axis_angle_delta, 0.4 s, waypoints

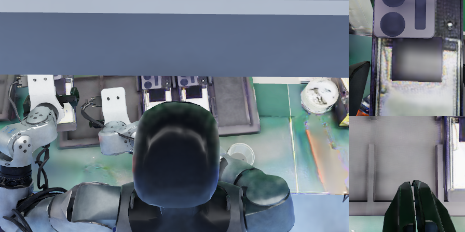R 236 147 90, 56 8 -83, 13 -99 0, 1. L 270 286 161, 73 9 -67, 12 -99 1, 77. Camera -97 8 1044, 34 1 -94, 4 -100 0

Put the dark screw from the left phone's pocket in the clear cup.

right position: 3.0 -14.2 -4.2; rotation: 0.71 0.46 -0.53 14.2; gripper: 0.0
left position: 0.0 0.0 0.0; rotation: 0.34 -0.43 0.84 0.1; gripper: 6.6
